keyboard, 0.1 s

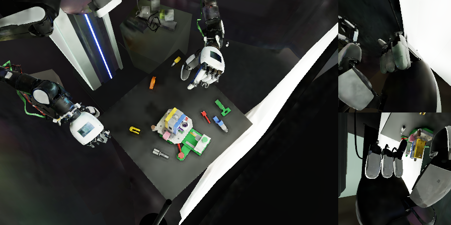R -248 1067 257, 55 72 43, -54 -8 84, 54, tips 35 114 71, 39 35 78, 22 74 5, 36 74 -9, 47 74 -25. L 67 984 392, -91 7 -41, 32 -51 -80, 40, tips 44 -104 76, 42 -37 79, 28 -73 16, 41 -70 3, 56 -67 -11. Camera 1244, 0 96 27, 100 0 0

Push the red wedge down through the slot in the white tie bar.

R> z6 L> d4 f5 k1 l6 x4
